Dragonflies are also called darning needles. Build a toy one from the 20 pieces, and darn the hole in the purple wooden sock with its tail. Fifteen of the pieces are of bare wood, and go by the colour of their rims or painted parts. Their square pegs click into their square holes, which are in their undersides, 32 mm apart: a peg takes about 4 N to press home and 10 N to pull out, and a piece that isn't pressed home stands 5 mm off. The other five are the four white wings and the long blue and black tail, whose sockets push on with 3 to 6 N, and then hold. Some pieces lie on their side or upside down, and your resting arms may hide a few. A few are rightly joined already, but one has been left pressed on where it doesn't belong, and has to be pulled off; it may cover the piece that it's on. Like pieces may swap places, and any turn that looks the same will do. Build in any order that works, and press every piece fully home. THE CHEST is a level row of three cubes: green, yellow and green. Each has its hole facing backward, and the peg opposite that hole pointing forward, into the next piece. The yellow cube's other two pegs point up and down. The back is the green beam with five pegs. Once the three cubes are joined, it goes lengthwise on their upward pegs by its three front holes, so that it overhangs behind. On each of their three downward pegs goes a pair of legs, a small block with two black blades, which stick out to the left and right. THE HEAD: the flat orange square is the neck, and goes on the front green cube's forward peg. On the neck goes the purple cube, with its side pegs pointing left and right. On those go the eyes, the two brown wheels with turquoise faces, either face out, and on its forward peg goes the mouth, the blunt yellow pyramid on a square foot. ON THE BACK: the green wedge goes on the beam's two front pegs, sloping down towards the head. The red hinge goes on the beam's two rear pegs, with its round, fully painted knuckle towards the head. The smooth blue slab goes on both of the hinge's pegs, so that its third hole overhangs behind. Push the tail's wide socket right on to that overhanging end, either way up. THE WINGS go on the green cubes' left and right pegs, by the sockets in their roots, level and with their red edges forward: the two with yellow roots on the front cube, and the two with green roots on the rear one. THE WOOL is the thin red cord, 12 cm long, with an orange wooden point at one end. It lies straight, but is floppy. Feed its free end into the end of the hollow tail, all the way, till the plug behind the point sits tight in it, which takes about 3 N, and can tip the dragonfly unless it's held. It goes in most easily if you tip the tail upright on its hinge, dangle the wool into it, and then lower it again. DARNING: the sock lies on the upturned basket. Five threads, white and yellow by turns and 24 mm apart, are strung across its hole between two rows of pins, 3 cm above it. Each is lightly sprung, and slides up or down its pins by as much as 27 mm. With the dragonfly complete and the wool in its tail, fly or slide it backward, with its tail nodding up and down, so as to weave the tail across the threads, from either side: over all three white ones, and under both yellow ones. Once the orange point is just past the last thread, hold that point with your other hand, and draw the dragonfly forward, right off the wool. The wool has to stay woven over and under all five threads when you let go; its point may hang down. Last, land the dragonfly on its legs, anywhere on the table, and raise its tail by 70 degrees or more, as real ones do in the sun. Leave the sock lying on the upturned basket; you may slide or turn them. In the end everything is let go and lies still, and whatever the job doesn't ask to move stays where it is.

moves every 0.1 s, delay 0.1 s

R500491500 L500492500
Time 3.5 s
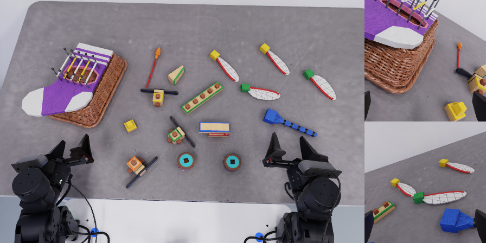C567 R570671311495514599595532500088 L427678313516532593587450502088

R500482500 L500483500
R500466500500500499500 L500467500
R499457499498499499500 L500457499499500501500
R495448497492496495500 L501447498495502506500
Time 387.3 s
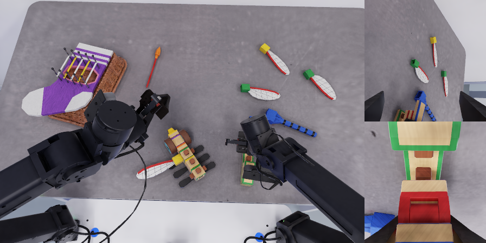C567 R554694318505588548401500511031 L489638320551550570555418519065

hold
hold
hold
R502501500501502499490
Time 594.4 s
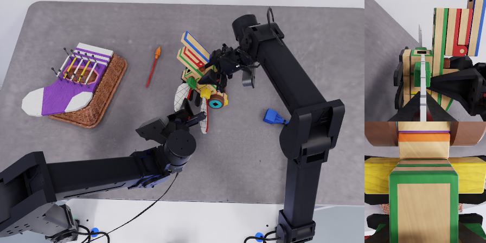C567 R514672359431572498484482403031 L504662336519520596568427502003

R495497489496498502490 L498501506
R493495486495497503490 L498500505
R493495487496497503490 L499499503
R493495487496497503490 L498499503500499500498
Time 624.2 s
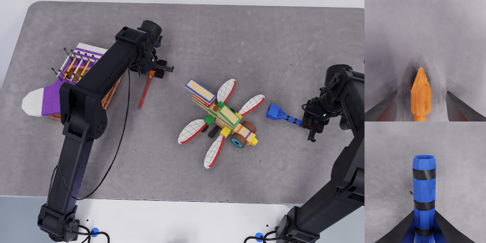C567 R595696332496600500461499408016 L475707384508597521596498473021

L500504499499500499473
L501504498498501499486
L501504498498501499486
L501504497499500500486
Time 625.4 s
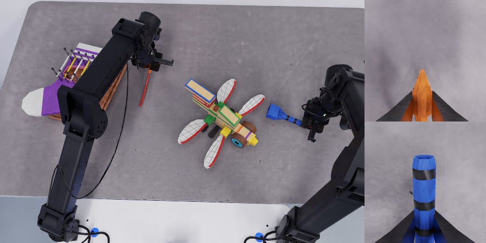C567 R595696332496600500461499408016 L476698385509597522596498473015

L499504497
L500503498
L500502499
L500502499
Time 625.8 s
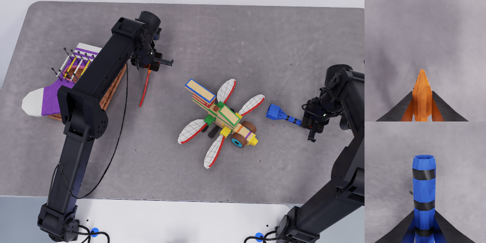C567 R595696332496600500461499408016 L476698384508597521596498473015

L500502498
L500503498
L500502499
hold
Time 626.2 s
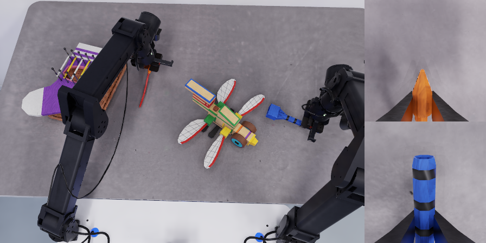C567 R595696332496600500461499408016 L475699384508597521596498473015

hold
hold
L500502499
R495498501503497501490 L500494498
R490495501505493501490 L499487497
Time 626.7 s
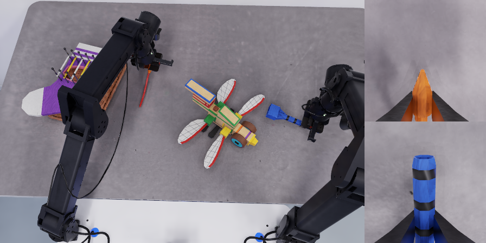C567 R595695331496600501461500408016 L475698384508597521596498473015

R481491503510487501490 L498474494
R474488504514482501490 L497466490
R468484506518478502490 L500456490502501498490
R464482507520475502490 L504453490504502497490
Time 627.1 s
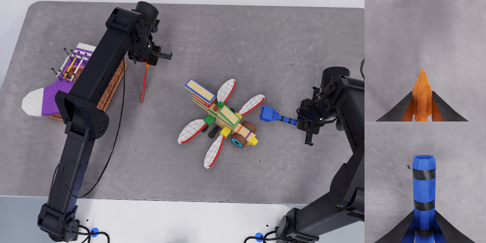C567 R584689331493598518483517403016 L475683382510597524596497472015

R462481508521473502490 L513451499511503493490
R462481508521473502490 L521449507516504490490
R462480508522473501490 L525449511520505488490
R461479508522473501490 L526449511522505488490
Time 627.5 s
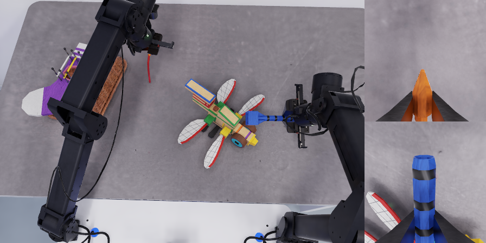C567 R571682332482591539514541410016 L482665383522589540594492467015

R461478508522472502490 L525444511525505487490
R461478508522472502490 L524443507525506487490
R461478508523472502490 L521443501524506487490
R460478509523473501490 L519441497524506487490
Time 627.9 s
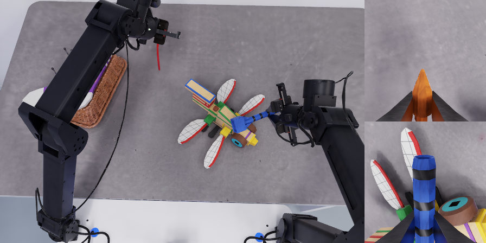C567 R557675333466579551540562432016 L490647383538571560590487458015

R460478509524473501490 L516441492524506487490
R460478509525473501490 L514441488524506487490
R460479508526474501490 L511442482524506487490
R460478507527475501490 L509442477524506487490
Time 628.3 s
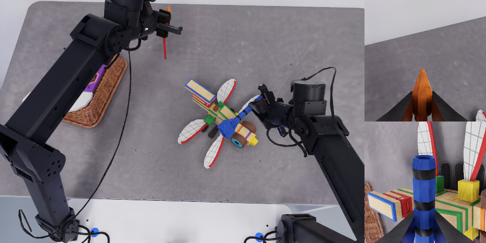C567 R545670335450565557554575462016 L494630378550549571585486450015

R460478506528475501490 L506443472524506487490
R461478505529476502490 L503444468524506487490
R461479503530477502490 L499447464524506488490
R461480502530478502490 L496449460525506488490
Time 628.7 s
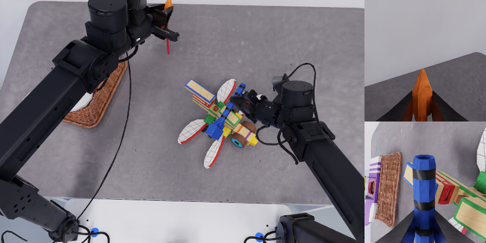C567 R531665335433547558559581503016 L494613366561520577579488440015

R461480501531478502490 L493453457524506488490
R462481501532479502490 L491456454524506487490
R462481500532479502490 L490463457521505489490
R462481500532479502490 L490469460518504490490
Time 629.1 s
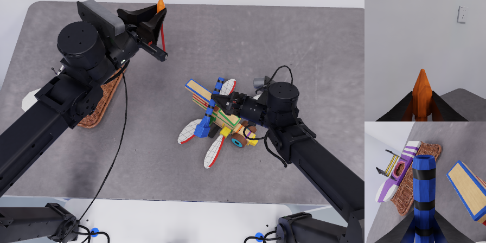C567 R518661336419527552552573543016 L491599350567491574573493432015

R463481500532479502490 L491480468514503493490
R463480499533479502490 L492488474512502494490
R463481498533479502490 L495496485508501497490
R463483497532479502490 L497500492504501498490
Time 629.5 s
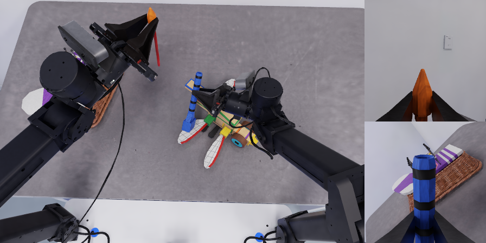C567 R504657338406509534534549580016 L489597341568476570571497430015

R464484497532479502490 L498499495
R465485496532479502490 L498497496
R469487495528481502490 L497494496
R473490494524483502490 L498495497
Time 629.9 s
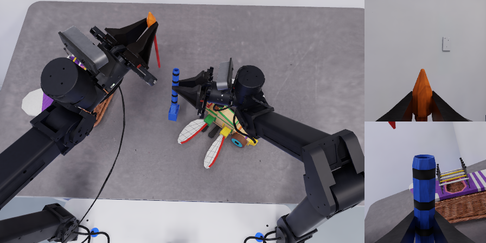C567 R492653339401500513513518597016 L489597340568476569571497430015

R479493494519487502490 L498495497
R483495495516489501490 L498495497
R489497496512492501490 L498496497
R492499496508494501490 L498496497
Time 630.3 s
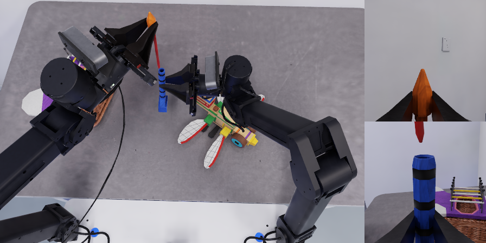C567 R486651339400498503503503600016 L489597340568476569571497430015

R495501496504496500490 L498496497
R497501496503497500490 L498496497
R498501496502498500490 L498496497
R499501496 L498496498
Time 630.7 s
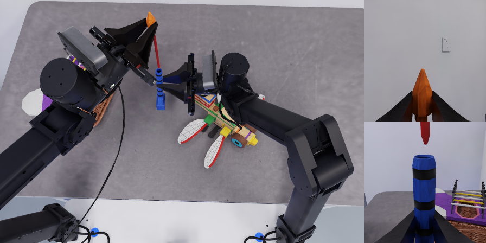C567 R486651339400498501501500600016 L488596340568475569571497429015

R499501496 L499498499
R499501496
R499500496
R499500496
R499500497
R499500497
R499500497
R499500497
R499499497
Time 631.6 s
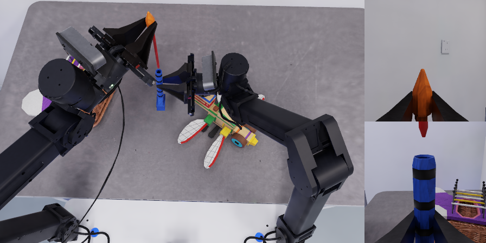C567 R485651338400498500500500600016 L488596340568474569571497429015

R499500498
hold
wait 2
L500500500
L499501499
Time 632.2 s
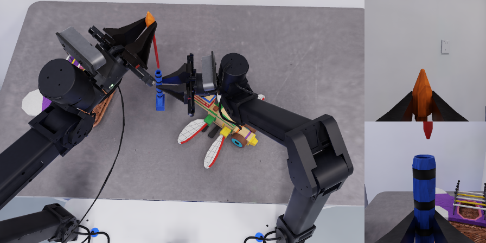C567 R485651338400498500500499600016 L488596340568475569571497429015

L499501499
L499501499
L499502499
L499501499
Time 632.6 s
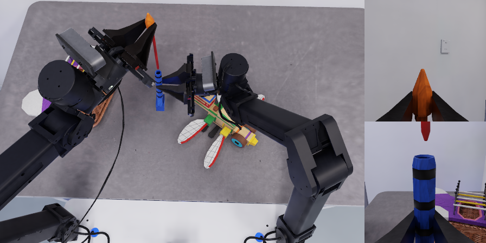C567 R485651338400498500500499600016 L488597339568475569570497429015

L499500499
hold
hold
hold
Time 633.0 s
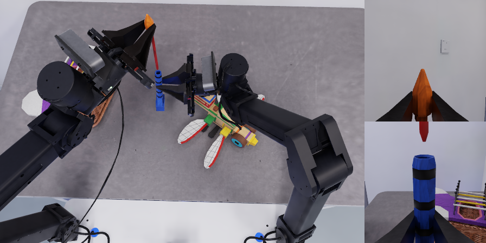C567 R485651338400498500500499600016 L488597339568475569570497429015

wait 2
L500501500
L499502500
hold
L499500500
L499501500
L500503500
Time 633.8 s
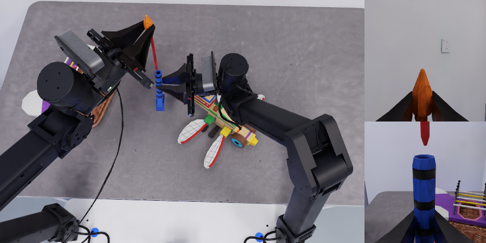C567 R485651338400498500500499600016 L487598339568475569571497429015

L500505500
L500506500
L500507500
L500506500
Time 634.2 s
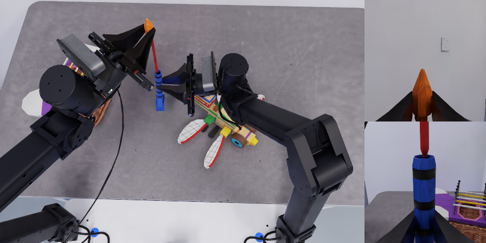C567 R485651338400498500500499600016 L487601339568475569571497429015

L500506500
L500507500
L500507500
L500507500
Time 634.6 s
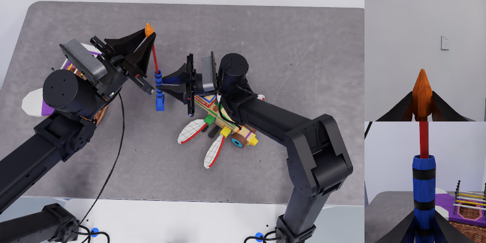C567 R485651338400498500500499600016 L487603339568475569570497429015

L500507501
L500509501
L501513501
L501517501
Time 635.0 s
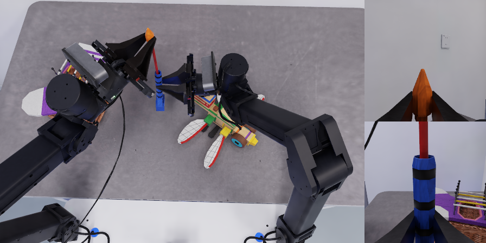C567 R485651338400498500500499600016 L487607339568475569571497429015

L501518501
L500517500
L500517500502500499490
L501518500
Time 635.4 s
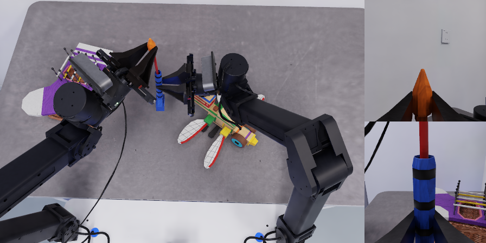C567 R485651338400498500500499600016 L487615339568474569570498429015

L501517501
L500516501
L500515500
L500514500
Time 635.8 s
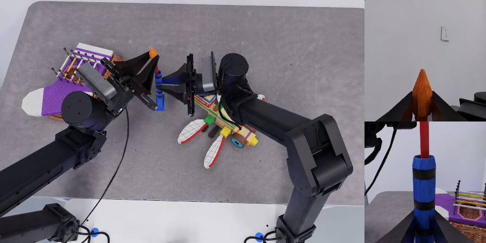C567 R485651338400498500500499600016 L487622339568474568570498429015

L500511500
L500506500
L501505501
L501506501
